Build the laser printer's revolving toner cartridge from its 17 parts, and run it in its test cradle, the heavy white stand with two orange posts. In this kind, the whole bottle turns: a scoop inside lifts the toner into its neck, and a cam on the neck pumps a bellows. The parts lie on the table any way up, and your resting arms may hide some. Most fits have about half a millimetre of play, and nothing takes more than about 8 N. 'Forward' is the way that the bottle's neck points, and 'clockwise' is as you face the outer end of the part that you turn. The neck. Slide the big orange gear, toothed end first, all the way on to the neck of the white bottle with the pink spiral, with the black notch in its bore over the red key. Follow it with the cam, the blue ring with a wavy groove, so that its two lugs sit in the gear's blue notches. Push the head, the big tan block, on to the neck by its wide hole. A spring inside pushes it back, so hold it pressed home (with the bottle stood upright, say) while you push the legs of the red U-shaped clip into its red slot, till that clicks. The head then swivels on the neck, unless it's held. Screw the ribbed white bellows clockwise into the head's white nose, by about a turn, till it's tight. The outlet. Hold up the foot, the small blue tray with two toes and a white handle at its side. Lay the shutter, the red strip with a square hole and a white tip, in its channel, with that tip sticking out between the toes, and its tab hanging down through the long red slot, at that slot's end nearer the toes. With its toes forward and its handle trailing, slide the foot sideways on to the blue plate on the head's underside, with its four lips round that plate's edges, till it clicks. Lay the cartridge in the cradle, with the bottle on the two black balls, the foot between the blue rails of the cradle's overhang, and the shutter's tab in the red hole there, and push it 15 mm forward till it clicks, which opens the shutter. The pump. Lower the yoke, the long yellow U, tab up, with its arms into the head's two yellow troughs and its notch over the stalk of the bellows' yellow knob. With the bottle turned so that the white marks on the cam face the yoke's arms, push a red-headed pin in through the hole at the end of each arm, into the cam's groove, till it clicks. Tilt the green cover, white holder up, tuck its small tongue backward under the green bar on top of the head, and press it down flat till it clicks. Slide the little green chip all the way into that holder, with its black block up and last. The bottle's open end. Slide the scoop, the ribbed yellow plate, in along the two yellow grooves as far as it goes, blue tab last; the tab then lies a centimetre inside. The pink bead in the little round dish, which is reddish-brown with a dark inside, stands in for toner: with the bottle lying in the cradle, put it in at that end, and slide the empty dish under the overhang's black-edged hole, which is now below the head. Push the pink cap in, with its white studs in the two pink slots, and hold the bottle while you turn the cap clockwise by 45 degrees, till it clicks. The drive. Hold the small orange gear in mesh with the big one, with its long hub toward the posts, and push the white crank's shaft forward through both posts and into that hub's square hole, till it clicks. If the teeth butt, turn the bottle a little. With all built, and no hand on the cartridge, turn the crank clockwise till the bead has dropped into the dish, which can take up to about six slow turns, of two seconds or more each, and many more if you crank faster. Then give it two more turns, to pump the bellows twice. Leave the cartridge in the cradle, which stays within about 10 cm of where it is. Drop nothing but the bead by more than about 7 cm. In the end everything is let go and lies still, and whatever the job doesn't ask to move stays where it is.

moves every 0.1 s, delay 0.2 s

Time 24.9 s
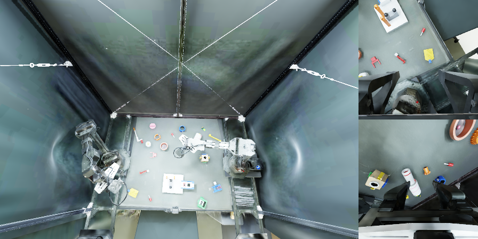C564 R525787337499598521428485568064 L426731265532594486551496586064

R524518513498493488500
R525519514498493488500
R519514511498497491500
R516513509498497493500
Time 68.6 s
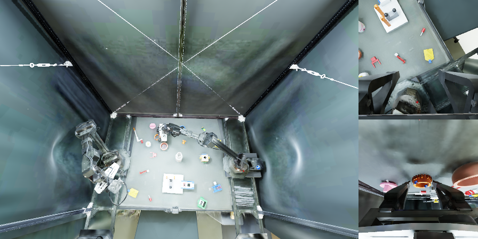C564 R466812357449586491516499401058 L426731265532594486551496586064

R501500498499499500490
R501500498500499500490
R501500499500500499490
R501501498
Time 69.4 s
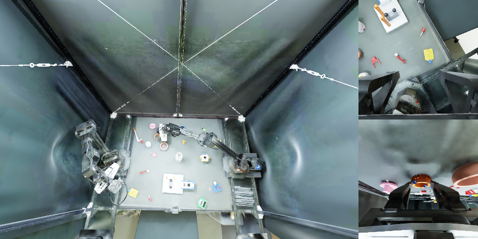C564 R466812357449586491515499401049 L426731265532594486551496586064

hold
R500486499
R500472499
R499457497504494502490
R497445495508490504490
R497440491511485505490
R498442488513482505490
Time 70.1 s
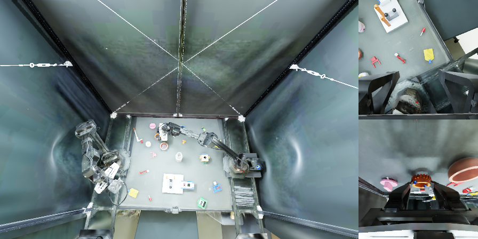C564 R467806356452587490518499402048 L426731265532594486551496586064

R500446488513481505490
R502450487514481504490
R505457486513481502490
R507462486513481501490
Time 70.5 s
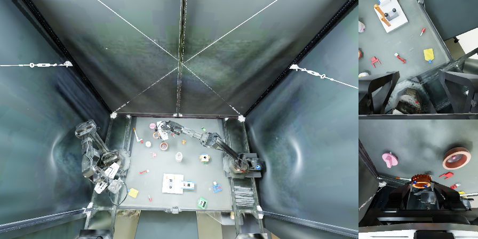C564 R467790353449586492538514409048 L426731265532594486551496586064

R508466486513481500490
R509468487513481500490
R510472486513480499490
R511473486512480499490
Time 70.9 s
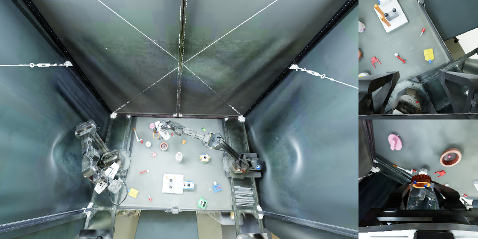C564 R468779350450586494558528423048 L426731265532594486551496586064

R511477486512480498490
R511478487512480498490
R512480488512480498490
R512481488512480498490
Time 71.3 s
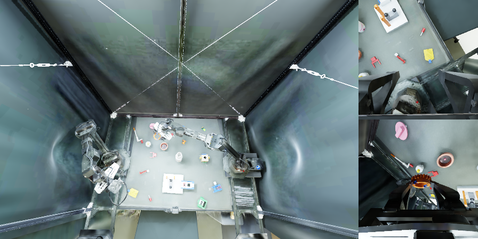C564 R471772346453588495575536444048 L426731265532594486551496586064

R513482488512480497490
R513484488511480496490
R513486488511480496490
R513486488511480496490
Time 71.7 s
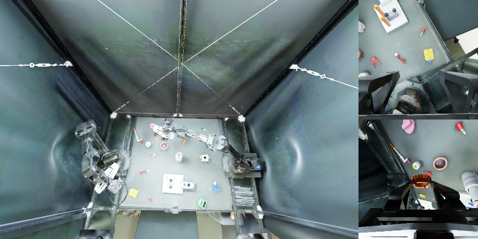C564 R475767343457590496587540470048 L426731265532594486551496586064

R513486490511480496490
R513488489510480495490
R514491490510480495490
R513489491510480496490
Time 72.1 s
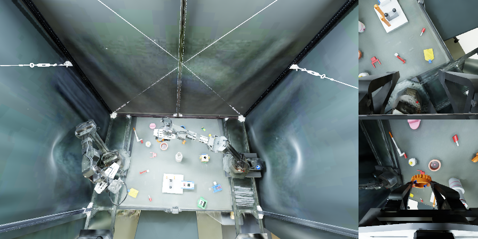C564 R478764340464593498593536497048 L426731265532594486551496586064

R509490494507487498490
R509493495506488497490
R510495495505488496490
R510495494506487496490
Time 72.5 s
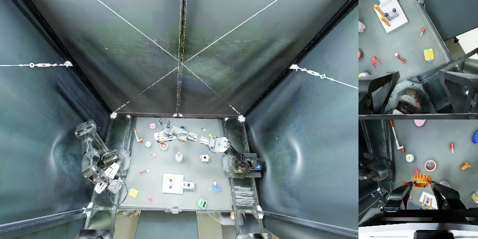C564 R481762338468595500593531519048 L426731265532594486551496586064

R509493494506487496490
R510493494506487496490
R510493495505487496490
R507492496504490498490
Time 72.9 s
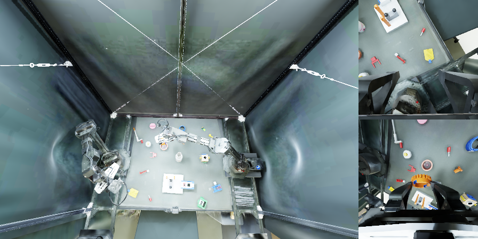C564 R483762336474596502591524534048 L426731265532594486551496586064

R504493498503495500490
R502493499
R502494499
R502495500
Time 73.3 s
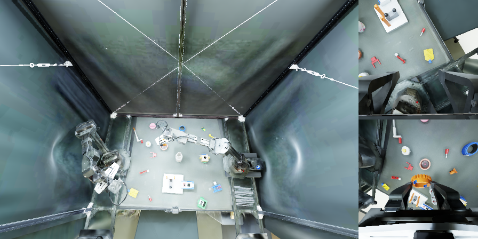C564 R484762335476597503588520543048 L426731265532594486551496586064

R502496500
R502496500
R502496500
R502496500
R502496500
R502496500
R502496500
R501496499
R501498499
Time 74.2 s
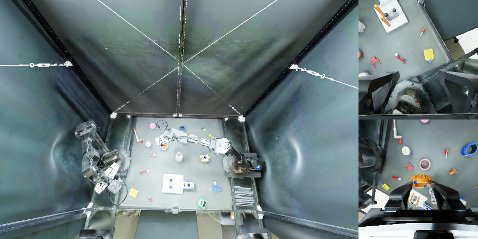C564 R485761335476597503588520544048 L426731265532594486551496586064

hold
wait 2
R504500498502492497490
R508500495505485494490
R511500492506481493490
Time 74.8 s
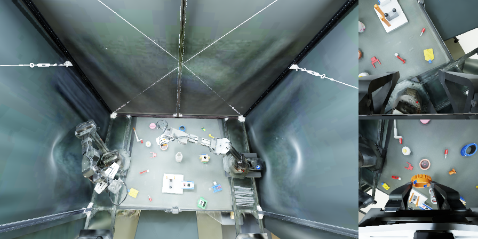C564 R485760335476597504587519546048 L426731265532594486551496586064

R511499492506481493490
R511499493506481492490
R512500494506481491490
R512501494505481491490
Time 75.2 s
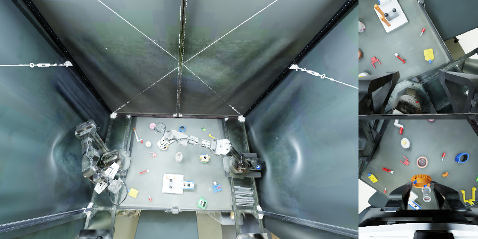C564 R488760333483598506575509566048 L426731265532594486551496586064

R511501494505481491490
R511502494505481491490
R511502494504482491490
R512502494504482491490
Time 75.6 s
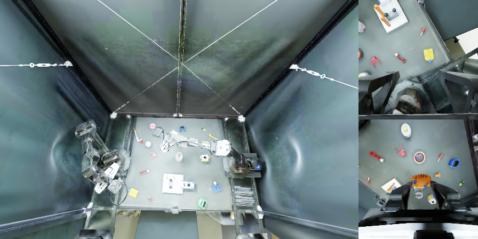C564 R492760331492599510556496583048 L426731265532594486551496586064

R513503495504481490490
R513503494503481490490
R513504495503481489490
R513503494503482489490
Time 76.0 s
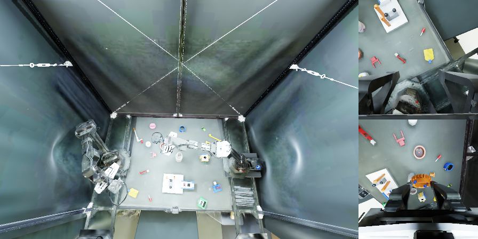C564 R495761328500599514533487594048 L426731265532594486551496586064

R512503494503482489490
R512503494502481489490
R513504495502481489490
R513504495502482488490
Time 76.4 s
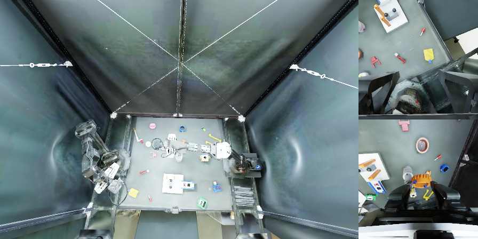C564 R498762326508598519506481598048 L426731265532594486551496586064

R512504495501482488490
R512504495501482488490
R513505495501482488490
R513505495501482488490
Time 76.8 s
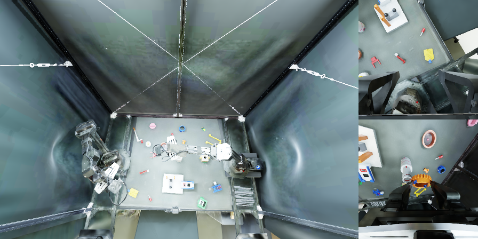C564 R502763324516596524480480596048 L426731265532594486551496586064

R512504495500482488490
R512505495500482487490
R513505496500482487490
R513505497500484488490
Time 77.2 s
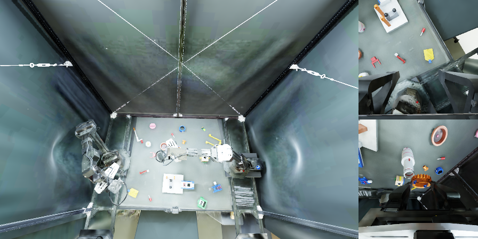C564 R506765321522593529454484588048 L426731265532594486551496586064

R511505496500486490490
R509504498500489491490
R509504498500489492490
R509505498500489492490
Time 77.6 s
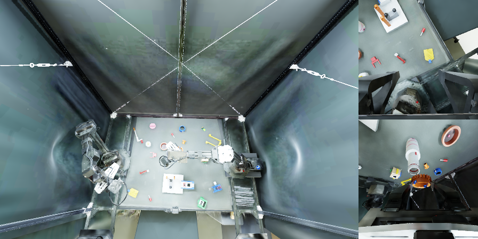C564 R509767320528590534436491576048 L426731265532594486551496586064

R509505497500489492490
R507505498499492494490
R504503499500496496490
R502502500
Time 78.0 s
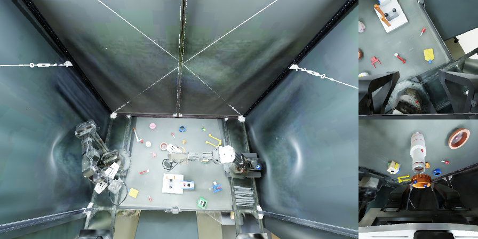C564 R512768319530587538425497567048 L426731265532594486551496586064

R502502500
R501503499
R501503499
R501503499
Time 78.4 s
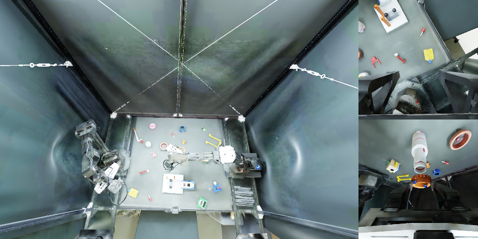C564 R513768319530587539424498565048 L426731265532594486551496586064

R501503499
R501503499
R501503499
R501503499
R501503500
R500503500
R500503500
R500503500
R500503500
R500503500
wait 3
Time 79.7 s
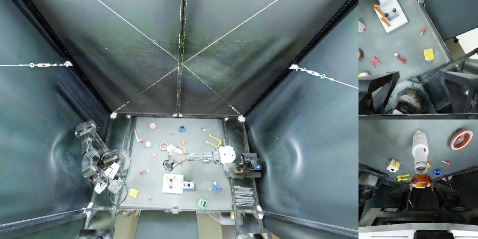C564 R513768319531587539424498565048 L426731265532594486551496586064

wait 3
R498501497
R495501493
R496500493
R494499492
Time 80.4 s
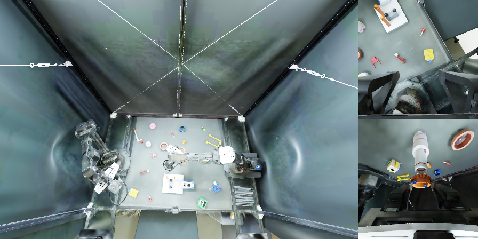C564 R513769318532586539424499565048 L426731265532594486551496586064

R494499493
R493499493
R493498493500500501490
R493499492
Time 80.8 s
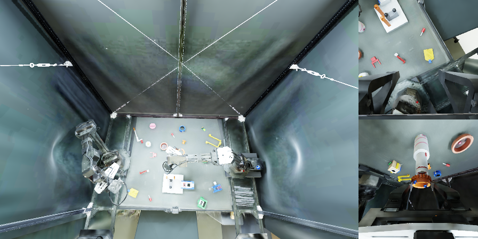C564 R512770316533586539423500564048 L426731265532594486551496586064

R493499492
R496498495
R497497497
R497496499
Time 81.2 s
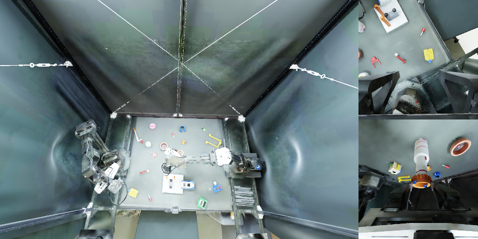C564 R510771314533586539423501564048 L426731265532594486551496586064

R497497499
R498497499
R498497499
R498497499
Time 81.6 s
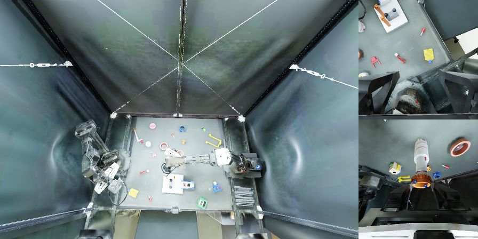C564 R510771314533586539423501564048 L426731265532594486551496586064

R498497499
R498497499
R498497499
R499498499
R499498499
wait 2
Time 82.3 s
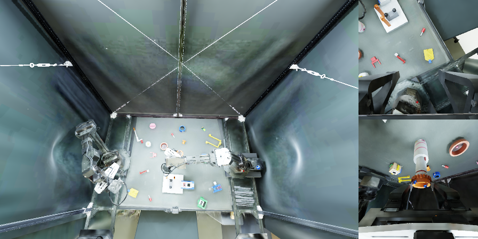C564 R509770313532586539423500564048 L426731265532594486551496586064

R500502500
R501506500
R501507500
R502509500
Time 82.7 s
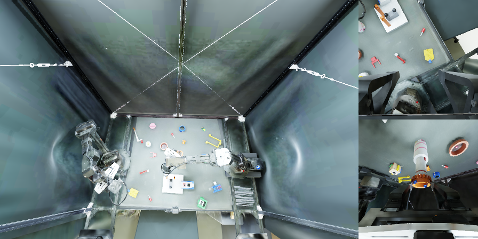C564 R509770313532587539423499564048 L426731265532594486551496586064

R502510500
R502510500
R503511500
R503513500
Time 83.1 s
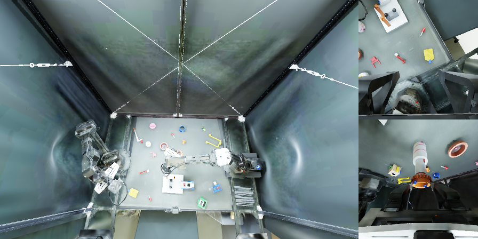C564 R509772313531587539423499564048 L426731265532594486551496586064

R503512500
R503512500
R503513500
R502513501
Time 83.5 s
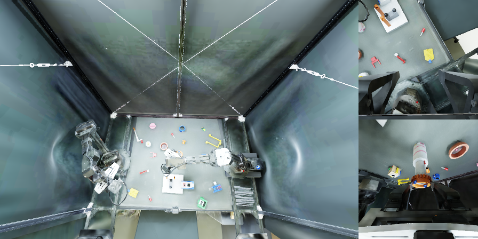C564 R509774313531587539424498564048 L426731265532594486551496586064

R503513500
R503513501
R503513501
R503512500
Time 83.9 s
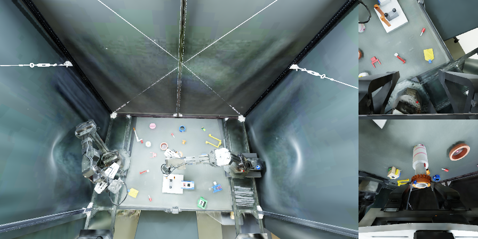C564 R509777313531587539424498564048 L426731265532594486551496586064

R503513501
R503513501
R503513501
R503512501
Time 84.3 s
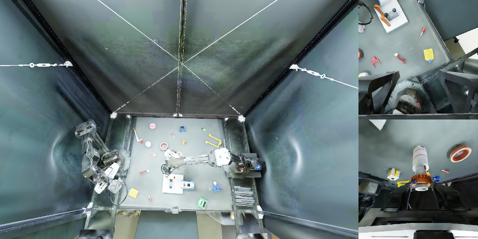C564 R509780313531587539424498564048 L426731265532594486551496586064

R504512501
R503513501
R503513501
R503512500
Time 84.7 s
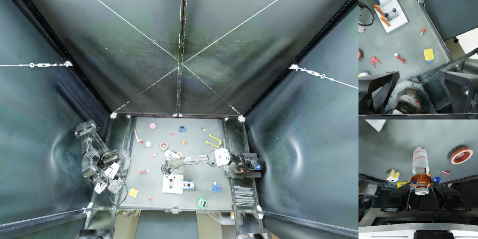C564 R508782313531587539423498564048 L426731265532594486551496586064

R504512501
R504513501
R504512501
R503512501
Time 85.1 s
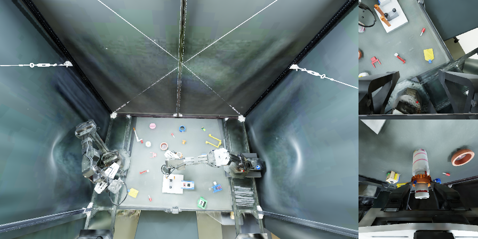C564 R508785313531587539424498564048 L426731265532594486551496586064

R504513501
R504513501
R504510501
R504507501
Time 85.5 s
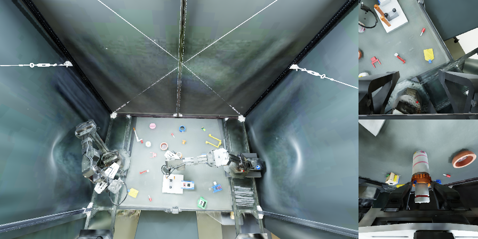C564 R508788313531587539424498564048 L426731265532594486551496586064

R504505501
R504505501
R504505501
R503504500
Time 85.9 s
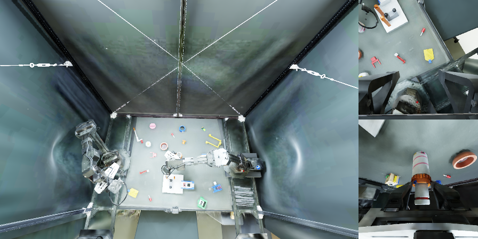C564 R509789313531587539423498564048 L426731265532594486551496586064

R503503500
R503503501
R503503501
R503503500
R503503500
R502503501
R500500500500500500490
hold
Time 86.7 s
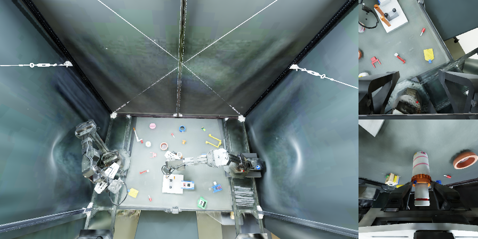C564 R509789313531587539423499564048 L426731265532594486551496586064

hold
hold
R500500500500500500516
R500500500500500500516
R500500500500500500511
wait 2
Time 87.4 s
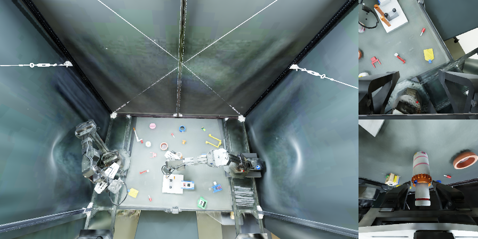C564 R509789313531587539423499564061 L426731265532594486551496586064

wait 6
R496488495 L509484505500497500500
R492477490 L518467511500494500500
R488468486 L531462516500487499500
R487466484 L538466519500482499500
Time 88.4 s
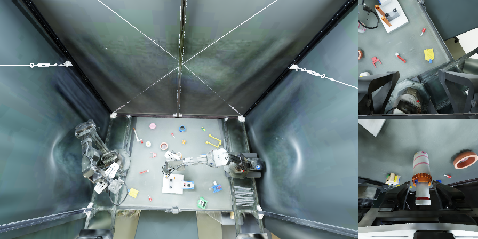C564 R509788313532586539424499565062 L427729266532594486550495586064

R488465485 L539477520500480498500
R488464487499499502500 L539485520501480497500
R492473492 L526491514501486498500
R496470498499500506500 L524494514501487498500
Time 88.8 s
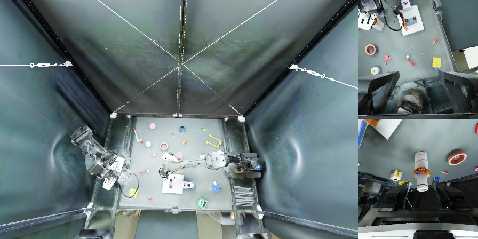C564 R505777307532587539424499565062 L440719273535594495531494595064

R499463502499500509500 L526496515500485497500
R499460503499500510500 L525497516500485497500
R502454506498500511500 L526499517500484497500
R504452509497500511500 L528500518501483497500
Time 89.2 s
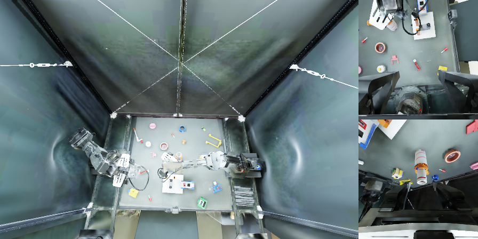C564 R504769306528588538424497565062 L449718278537593502515492599064

R505456511497501510500 L525500517501485497500
R507458515497501510500 L524502519501485496500
R509457519496501510500 L526503521501484496500
R509460518497501509500 L524502520501485496500
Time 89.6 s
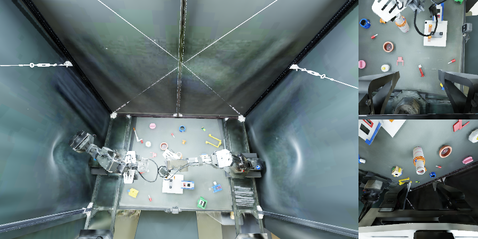C564 R505756307519591536424491565062 L457719284537592511496490599064

R511464521496502508500 L524504523502484496500
R514465524495502507500 L525504525502483495500
R514469523496502506500 L522504523502485495500
R516472528496502506500 L522506526502485495500
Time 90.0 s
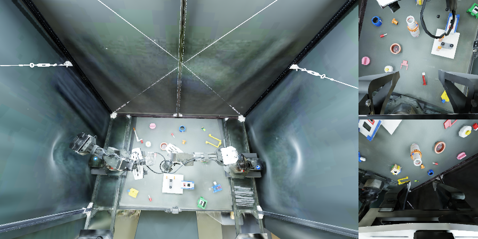C564 R508744312511594532426487566062 L466722291537591520478488597064

R517475531495501505500 L524508528502484495500
R515478528495501505500 L521508526502485496500
R516484532494502504500 L520510528503485497500
R518488534493501503500 L520512530503485496500
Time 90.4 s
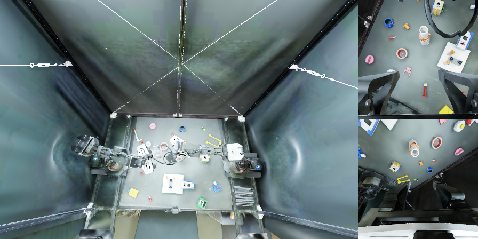C564 R513735320506596526428486568062 L474725299537588529460487591064

R516490533494501503500 L518511529503486496500
R516495535494501502500 L517512531504485496500
R516499536492501502500 L518515533504485496500
R515501533493501501500 L516513531504487496500
